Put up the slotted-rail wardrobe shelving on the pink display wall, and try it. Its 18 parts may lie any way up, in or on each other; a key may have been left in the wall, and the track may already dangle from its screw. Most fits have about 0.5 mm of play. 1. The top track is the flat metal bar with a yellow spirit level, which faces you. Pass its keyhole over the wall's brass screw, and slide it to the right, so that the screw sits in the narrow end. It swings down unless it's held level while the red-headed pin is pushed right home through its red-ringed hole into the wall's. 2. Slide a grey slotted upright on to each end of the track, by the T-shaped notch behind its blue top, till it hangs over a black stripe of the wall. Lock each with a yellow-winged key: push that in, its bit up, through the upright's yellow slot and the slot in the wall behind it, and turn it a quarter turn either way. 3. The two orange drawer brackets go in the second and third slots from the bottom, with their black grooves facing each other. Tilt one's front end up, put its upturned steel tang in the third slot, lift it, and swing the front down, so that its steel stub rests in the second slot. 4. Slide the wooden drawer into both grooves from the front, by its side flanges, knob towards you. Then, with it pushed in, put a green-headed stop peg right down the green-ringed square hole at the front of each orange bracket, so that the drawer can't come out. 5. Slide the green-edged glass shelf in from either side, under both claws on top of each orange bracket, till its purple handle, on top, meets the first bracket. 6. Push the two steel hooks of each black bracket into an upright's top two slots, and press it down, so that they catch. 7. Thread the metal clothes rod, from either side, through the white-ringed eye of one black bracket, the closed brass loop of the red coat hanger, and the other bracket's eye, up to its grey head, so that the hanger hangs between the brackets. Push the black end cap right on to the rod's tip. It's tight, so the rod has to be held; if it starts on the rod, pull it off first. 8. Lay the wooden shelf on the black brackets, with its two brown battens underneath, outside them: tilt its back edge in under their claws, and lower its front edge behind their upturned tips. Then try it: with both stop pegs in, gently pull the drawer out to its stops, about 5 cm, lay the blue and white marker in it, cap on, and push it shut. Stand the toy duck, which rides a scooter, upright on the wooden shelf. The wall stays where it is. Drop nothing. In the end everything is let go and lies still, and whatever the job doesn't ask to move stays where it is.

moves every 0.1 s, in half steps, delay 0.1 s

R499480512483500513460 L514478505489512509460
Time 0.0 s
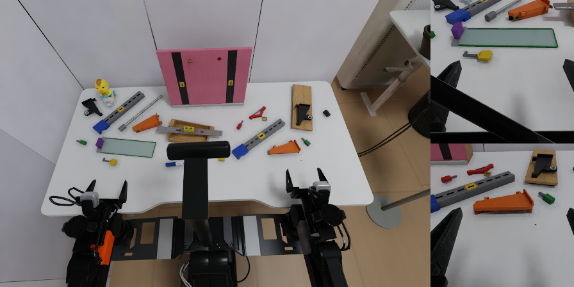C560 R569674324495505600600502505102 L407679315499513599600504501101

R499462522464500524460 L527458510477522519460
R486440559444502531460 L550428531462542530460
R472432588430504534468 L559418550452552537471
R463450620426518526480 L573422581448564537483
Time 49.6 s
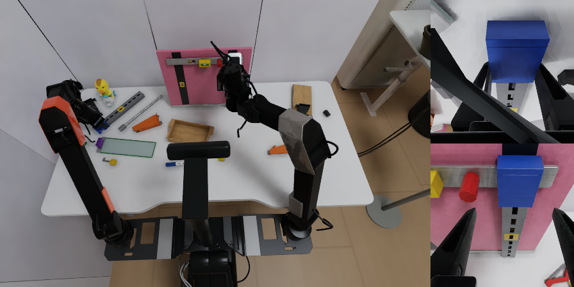C560 R510639403498526597600499502074 L374699385515597520421500561039

L502500502500500500487
L500500502500500500487
hold
hold
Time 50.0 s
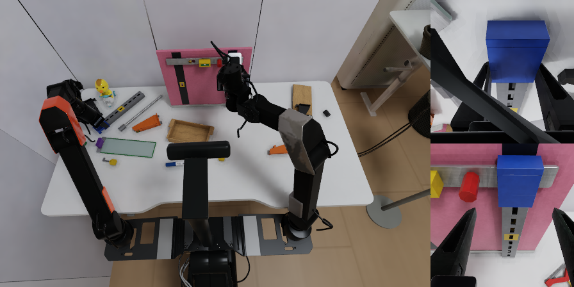C560 R510639403498526597600499502074 L374699386515597520421500561040

hold
hold
R498494496497490516500 L500472502502502500490
R497486492496480534500 L500444504
R499474476495468550500 L505420514513522513490
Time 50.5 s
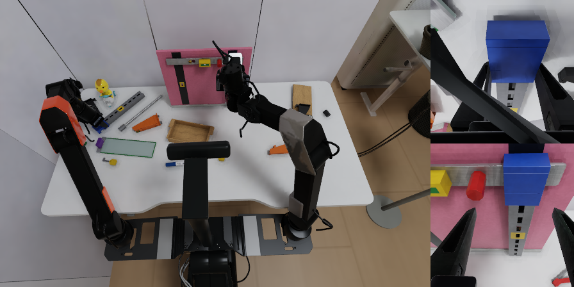C560 R508638401487527595599511510074 L375695385515597518421501561040

R502466464494462562500 L510414525521540521490
R503466454490462558500 L524404528528558532490
R505470454491466548500 L532396530536572540490
R506480462492476532500 L540392527535574544490
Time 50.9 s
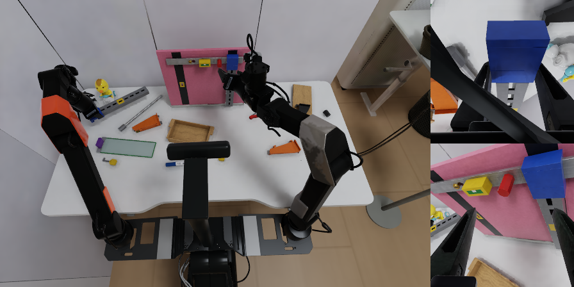C560 R506632394455521587583546531074 L376681389506596528446480582040

R508488472495484522500 L545384523537572546490
R505494486497492510500 L549384525537572550490
R504500496 L553386523537570552490
L561392524537568556490
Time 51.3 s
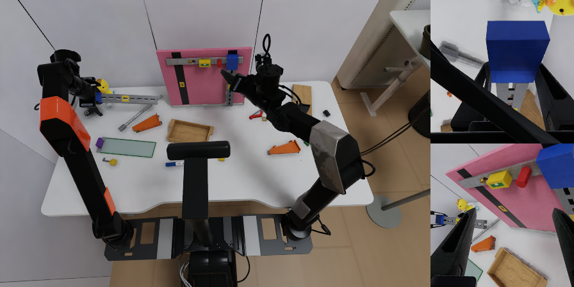C560 R507629389444517581573557538074 L383663394495588548504452588040

L569394522537568556490
L581398523536564558490
L585398525538562560490
L601404522540560563490
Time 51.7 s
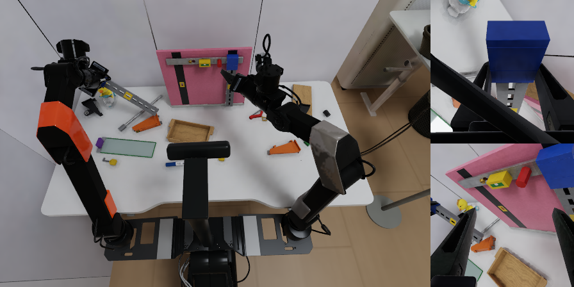C560 R507629389444517581573557538074 L395646400489571570562450561040

L611412519542556563490
L634422510546552563490
L648430501548550563490
L657476492537538544490
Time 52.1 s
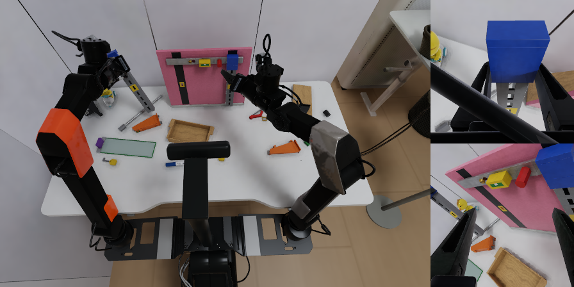C560 R507629389444517581573557538074 L415632405490544589595478521040

L655520488526524528490
L631560488513514515490
L611578491504510504490
L570560506
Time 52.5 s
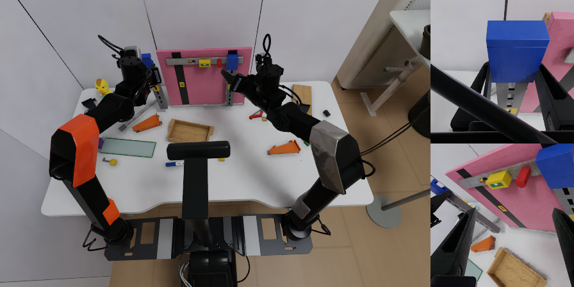C560 R507629389444517581573557538074 L440636404496528596600494506040

L539534520
L512510525
L501500520
L497494514
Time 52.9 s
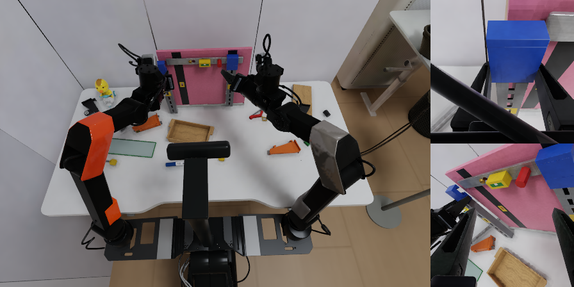C560 R507629389444517581573557538074 L447643406498529596600495503040

L495492512
L498494508
L498494504
L498494502
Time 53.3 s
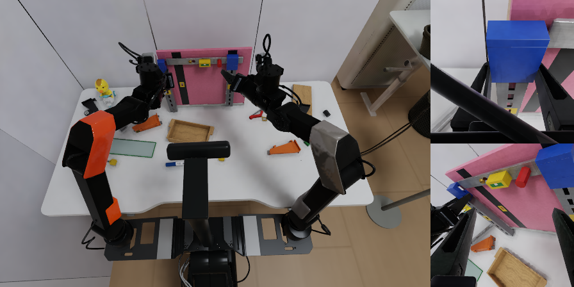C560 R507629389444517581573557538074 L447643408498529596600495504040

L498492502
L498492502
L500492502
L500496502
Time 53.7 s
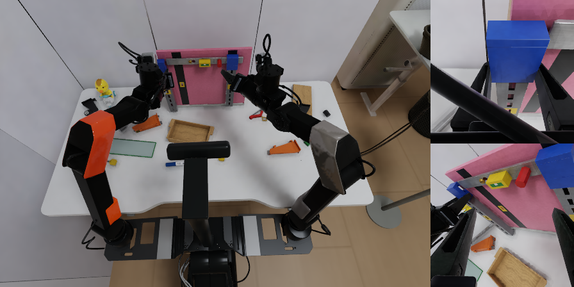C560 R507629389444517581573557538074 L447643408498528596600494504040

hold
hold
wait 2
L500498504
L498496506502498498490
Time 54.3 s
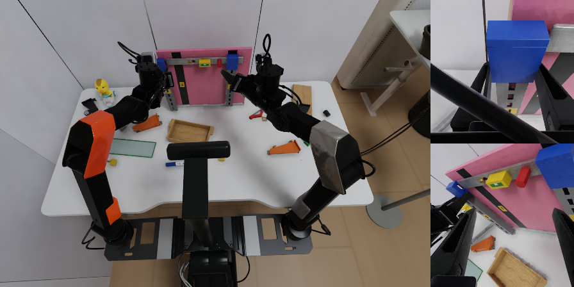C560 R507629389444517581573557538074 L447642408498528596600494504040

L498496506
hold
hold
hold
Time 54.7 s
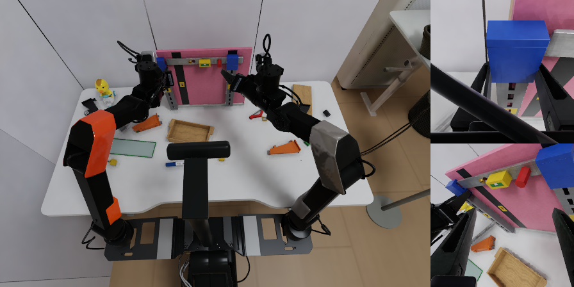C560 R507629389444517581573557538074 L447642409498527596600493504040

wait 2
L506500500498498502490
L512502499
L510502499
L510502501
L510502501
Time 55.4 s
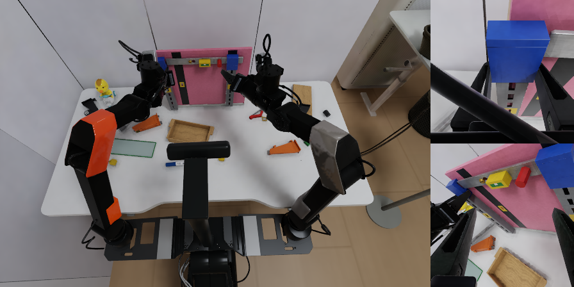C560 R507629389444517581573557538074 L447642409496528596600494506040

L510498501
L508496500
L506494500
L504492500
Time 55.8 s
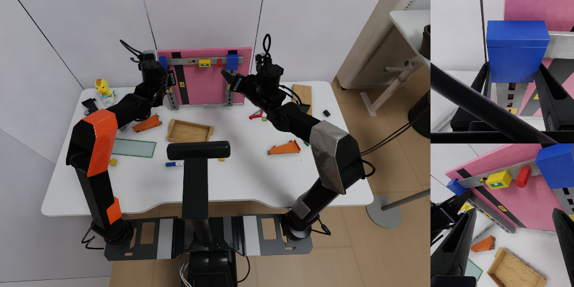C560 R507629389444517581573557538074 L448641409496528596600494506040

L506488500
L506486500
L506492502
L500500500500500500490
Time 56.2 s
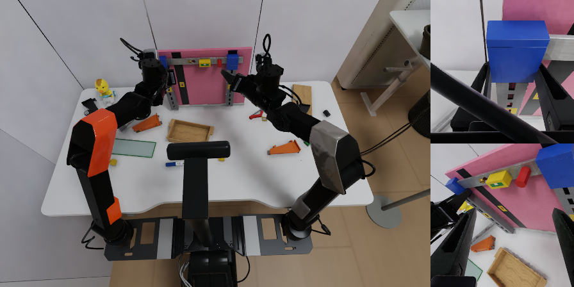C560 R507629389444517581573557538074 L448641409496529596600495506040

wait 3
L504496498
L506494498
L506492498502502498490
L508490498
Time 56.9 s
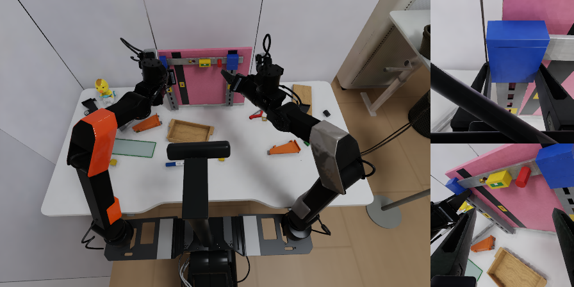C560 R507629389444517581573557538074 L448641409496529596600495506040

L506496498
L506500498
L502504500500502500490
L498506500
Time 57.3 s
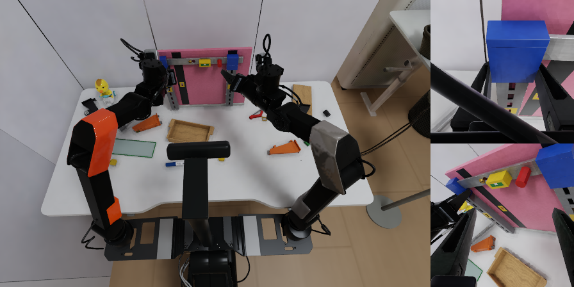C560 R507629389444517581573557538074 L449641409496528596600495506040

L498510500496500502490
L500514500
L506508500498500504490
L512502501502502506490
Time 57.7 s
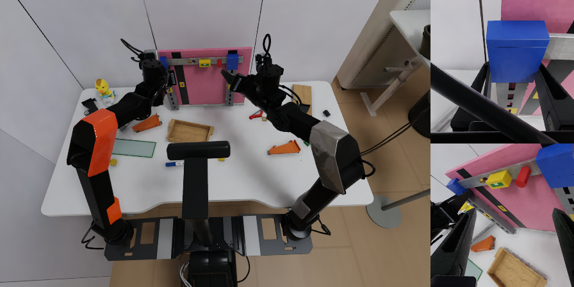C560 R507629389444517581573557538074 L449641409496529596600495506040

L510502501
L512498501502502504490
L514496501504502504490
L520498501
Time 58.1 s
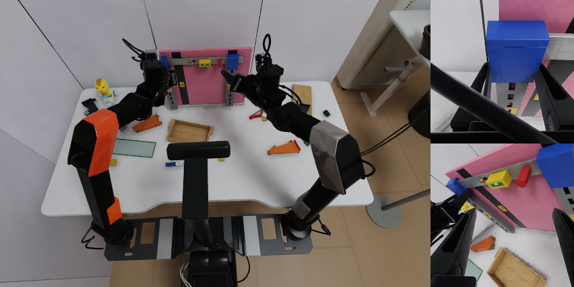C560 R507629389444517581573557538074 L449641409495527596600498506040

L522500501
L522502499
L520502499
L520502499
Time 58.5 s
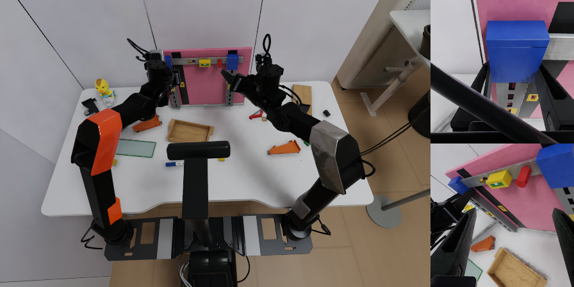C560 R507629389444517581573557538074 L452641409496526596600498505040

L520502501
L520502501498502500490
L514502501
L508502500
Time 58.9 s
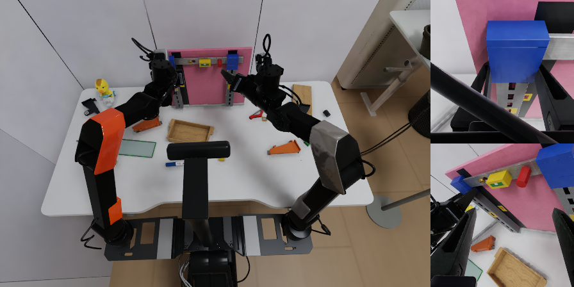C560 R507629389444517581573557538074 L455641410496527596600498505040

L504500500
hold
hold
L510502501500500500514
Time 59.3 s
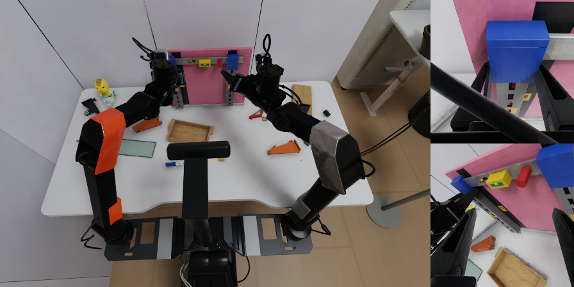C560 R507629389444517581573557538074 L456641410496527596600498505040

L516504501500500500509
L520506499500500500506
L520506499
L524506499
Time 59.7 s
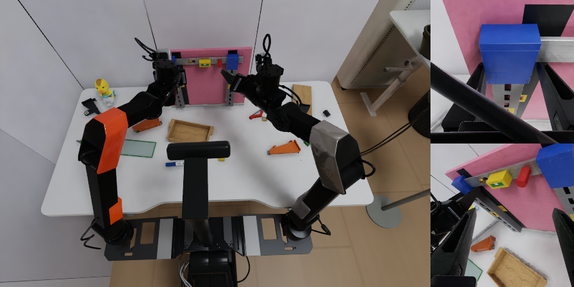C560 R507629389444517581573557538074 L457640410495526596600498506049

L526506500
L528504500
L524506499
L518506499
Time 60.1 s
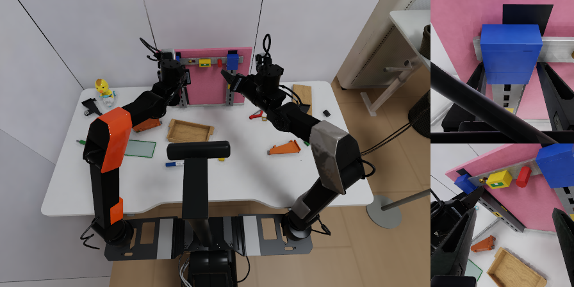C560 R507629389444517581573557538074 L461640410495526596600498506049

L514506499
L508506498
L506506498
L504506498
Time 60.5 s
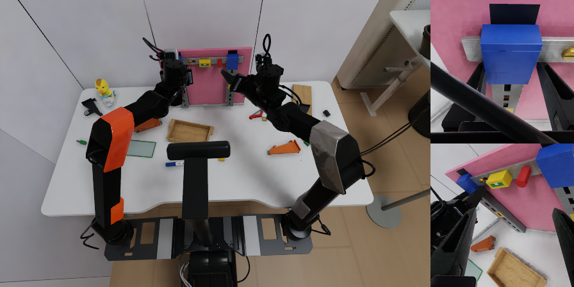C560 R507629389444517581573557538074 L463640410495526597600498505049

L504506498
L502504498
L502504498
hold
hold
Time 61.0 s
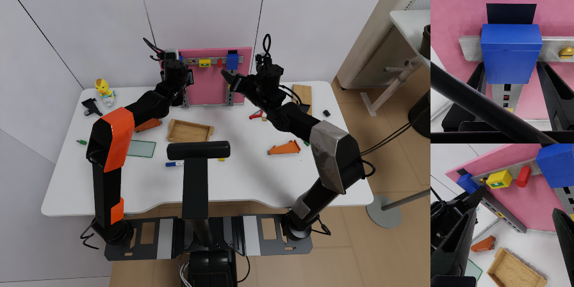C560 R507629389444517581573557538074 L463640410496526597600498505049

hold
L500500500500500500526
L500498500500500500526
L499494480500500500515
L498486460
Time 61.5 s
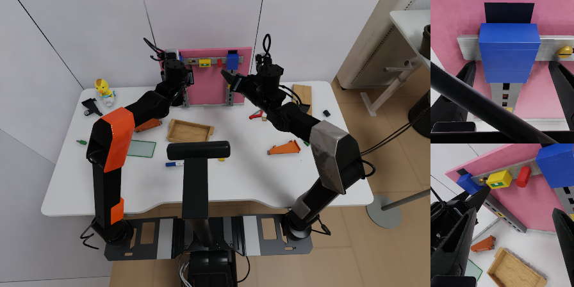C560 R507629389444517581573557538074 L464641409496526596600498505073

L499482454
L499476456
L498482474
L497490488
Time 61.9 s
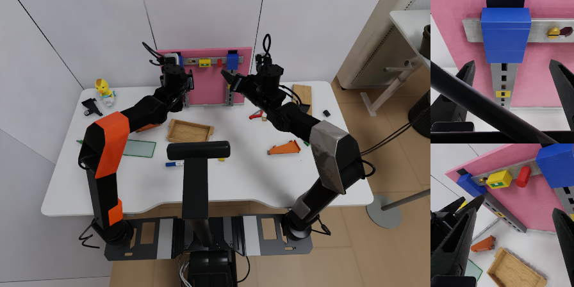C560 R507629389444517581573557538074 L464639402497527596600498504074

L494494498
L494500500
L494500502
L494500502
L496500502
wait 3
